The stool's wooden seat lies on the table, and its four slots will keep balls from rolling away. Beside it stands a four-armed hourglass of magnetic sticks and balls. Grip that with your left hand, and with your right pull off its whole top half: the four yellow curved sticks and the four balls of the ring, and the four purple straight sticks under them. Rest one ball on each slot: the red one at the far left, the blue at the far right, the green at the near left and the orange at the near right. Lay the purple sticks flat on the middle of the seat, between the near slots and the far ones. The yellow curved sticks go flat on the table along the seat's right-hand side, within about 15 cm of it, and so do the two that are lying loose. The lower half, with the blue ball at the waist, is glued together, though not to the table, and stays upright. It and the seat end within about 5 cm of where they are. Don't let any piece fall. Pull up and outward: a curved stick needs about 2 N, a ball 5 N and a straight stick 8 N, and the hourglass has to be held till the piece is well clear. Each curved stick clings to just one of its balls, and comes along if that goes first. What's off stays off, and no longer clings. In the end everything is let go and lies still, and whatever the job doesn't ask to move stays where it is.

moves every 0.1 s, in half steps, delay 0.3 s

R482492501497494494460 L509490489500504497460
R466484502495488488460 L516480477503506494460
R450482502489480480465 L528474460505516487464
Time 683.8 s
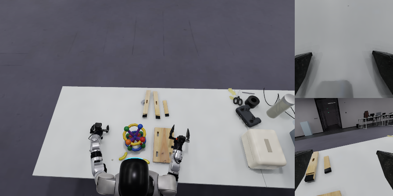C557 R550749362523489597596517479085e527764273 L416789382502553585600505495085e428755298

R446486504487474474484 L536472450509522481484
R446492504484472471494 L540472446512528478494
R449494501484470471500 L544472445515530475500
R452494501486472470500 L543470446517530474500
R453492503486472470500 L543470446517530474500
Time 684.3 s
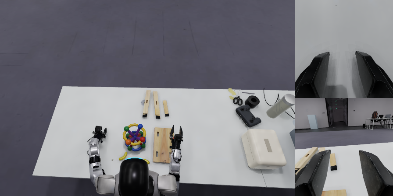C557 R540746363507494600600501493037e532763273 L422786373517550585598495483036e427757290

R455494504486472470500 L542470445515530475500
R457496501483472470500 L542472442515530475500
R457496501483472470500 L540474441515530475500
R457496501484474471500 L540476441515528475500
R457498501483474472500 L540480441515528475500
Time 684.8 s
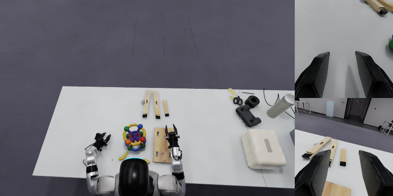C557 R530743364484505599596478516037e541759278 L433781361546536581589480459036e425758279

R460500501481474471500 L542482439515528475500
R462500500483474470500 L542484439515526475500
R463502502483476470500 L539490439512526475500
R479502501488486481500 L524494458506516483500
R483504502488488484500 L523498463505514487500
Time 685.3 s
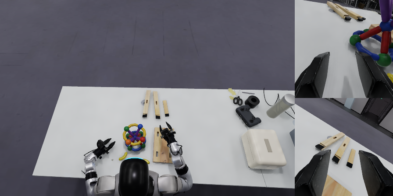C557 R519741365466521592582460540037e549753287 L444777348568517571572471438036e427759272

R486502502488490484500 L524500461503514486500
R484496504491488481500 L527498461505514485500
R493502504491494487500 L517502471503508489500
R497502506493496490500 L515504478500504492500
R497500506495496491500e511472517 L515504481
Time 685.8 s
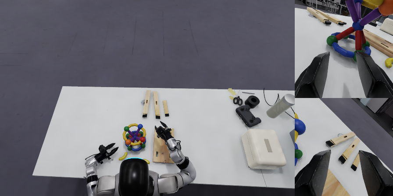C557 R512740364457534584569452554037e553746295 L450775340579505562560468426036e429760268

R500498506495496491500e511472515 L516504482499502496500
R498496507496496493500 L515502484
R497492508497498494500 L513502485499502496500
R500494508496498493500 L513504485
R501494507496498493500 L515504486497502497500
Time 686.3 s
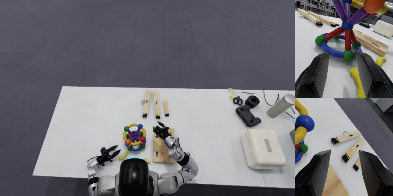C557 R508741364454541579561449561037e555741300 L454775337580501559556468424036e430760266

R507494507 L510504488
R510494507 L503506492
R511492509 L500506494
R511490509 L500506494
R512490510501506501500 L500506494
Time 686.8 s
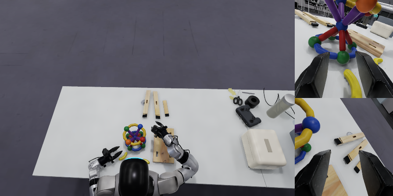C557 R506742364453545576556448565037e555738302 L456774335582500558555467423036e431760265

R512490510501506501500 L499506493
R510490507 L499506496
R507492504 L500504497
R503494503
R501496501
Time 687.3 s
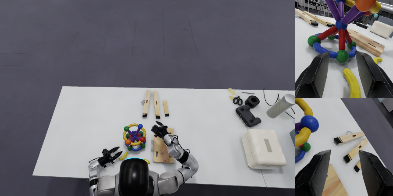C557 R507741365454546576557449564037e555738303 L456775335581500558555466423036e431760265

hold
hold
hold
R483500499496494493500 L504502504
R463500499492488486500 L510502507
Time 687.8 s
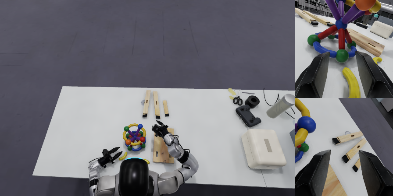C557 R508741365455545577557449564037e554737304 L456775334581500558555466424036e432760265

R449510493484480477500 L515502510
R448522488477478472500 L517502512
R450524487476476468500 L517500512
R450526487474476467500 L517500512
R447528487476476465500 L517500512
R447530487476478465500 L519500512
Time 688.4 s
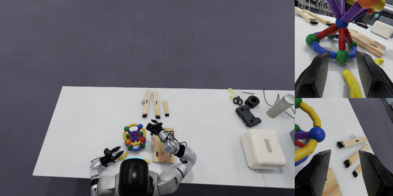C557 R498738364452556567539445574037e549728313 L459776336581500559555465424036e433761265

R448532494477480464500 L518500513
R449532501480482464500 L519500512
R452534510484482463500 L517500512
R456538517486482461500e427448519 L518500511
R467538520487484460500e427454513 L518500513503502500500
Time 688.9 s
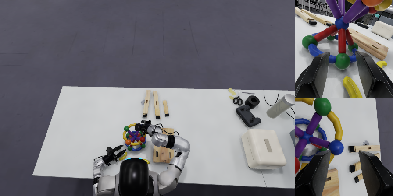C557 R484741362458576549510450586037e538715322 L462776338581500559555466424036e434762267

R475542520486486458500 L519502512
R485542519488490467500 L518502513
R494534522495494474500 L518500511
R501526521499498487500 L528500518
R499518517502498493500 L535498522
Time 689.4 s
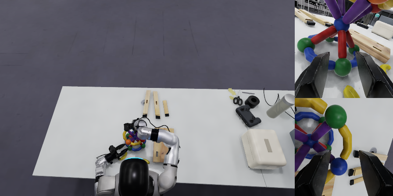C557 R474749364475590535485460590037e524707326 L466777341581500558555466424036e436763269

R499510514 L530498521
R498510510 L526500517
R498510510 L523500516
R501508510 L522498515
R501508510 L519498512
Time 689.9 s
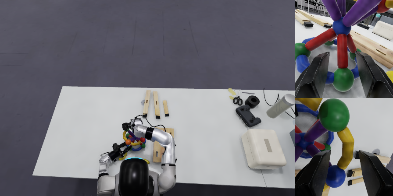C557 R473753366479592534481463591037e519707326 L471777344581500558555466424036e438764272

R500508508 L518498511
R498508510 L517498509
R498508510 L518498511
R500510511 L518498511
R500506508 L514496509
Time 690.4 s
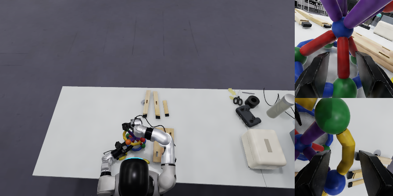C557 R473756367479592534481463591037e518709326 L474777347581500558555466424036e439764274

R501502507 L510496505
R501498504 L507496502
R501498504 L507496502
R501498504 L507494502
R501500504 L504496502
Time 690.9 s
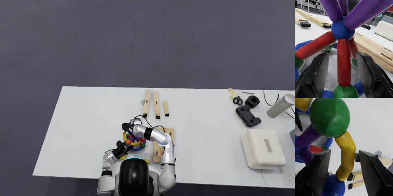C557 R473757368479592534481462591037e517710327 L476777348581501558555466424036e440764275

R501498504 L501496501
hold
hold
hold
hold
hold
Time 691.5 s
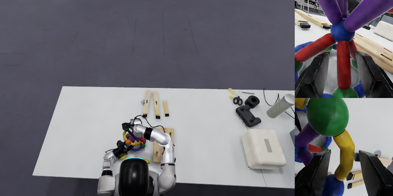C557 R473757369480592535481462590037e517710327 L476777348581500558555467423036e440764276

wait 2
L500500500501500499464
L500500500501500499464
L500500500500498500479
L500502500499498499485
L500502500499498499485
L500500500500500500485
R499498501500500500463
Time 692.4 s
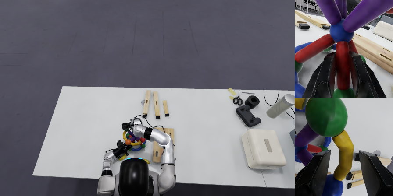C557 R473757369480592535481462590037e517710327 L477777348581500558555467423017e440764276

R498496504500500500463
R500494506500500500477 L500502500
R500494506500500500484
R498484513501500501484
R498474518501502501484
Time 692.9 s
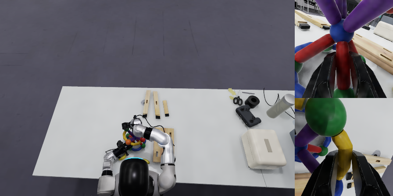C557 R473757369480592534481463591016e516709326 L477777348581500558555467423017e440764276

R498458530
R500452533
R529460531
R557470526
R577488515497504500490
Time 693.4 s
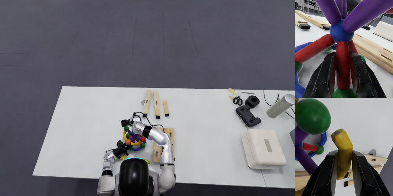C557 R471750373480592534481462591016e516707326 L477777348581499558555467423017e440765276

R575500504497504500490
R575510496496506501490
R572512493496506501490
R570516490494506503490
R568518488494506503490
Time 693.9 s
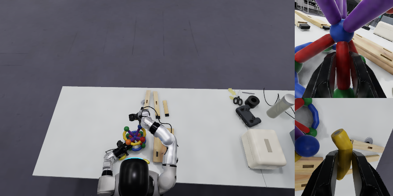C557 R487746377481592535486462591016e524705325 L477777348581499558555467423017e440765276

R570522487494508503490
R567524487494506503490
R566528485494506503490
R564528484494506503490
R563532482494506503490
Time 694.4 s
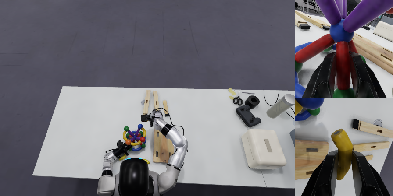C557 R504750375483593533492465593016e538706322 L477777348581499558555467423017e440765276

R561534484494504503490
R560536482494504503490
R560536482494504503490
R560538482496504501490
R560540482496504501490
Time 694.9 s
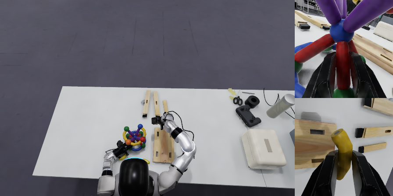C557 R520757372484594530498469595016e547708317 L477777348581499558555467423017e440765276

R561538484496504501490
R566538485497504500490
R566538488497504500490e521524478
R564540487497506500490e518526481
R563534491
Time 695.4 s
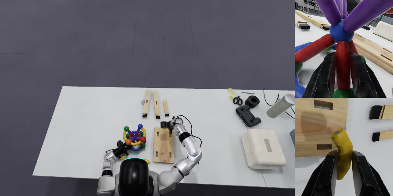C557 R534766368485595528501472596016e553712311 L477777348581499558555467423017e440765276

R562530494500504500490
R555532495
R548534493499504499490
R534534493
R527534494497504500490
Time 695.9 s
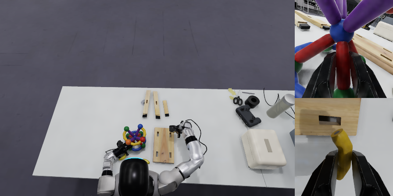C557 R548775366487596525503475597016e556717308 L477777348581499558555467423017e440765276

R517532495
R514530495
R512526495
R507522496
R504514496
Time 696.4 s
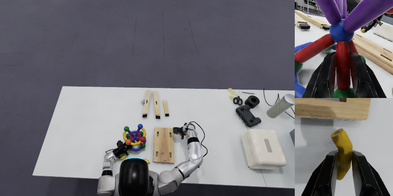C557 R553781365488596525504476597016e556720309 L477777348581499558555467423017e440765276

R504514496
R504518496
R504522496
R506522495
R506514495
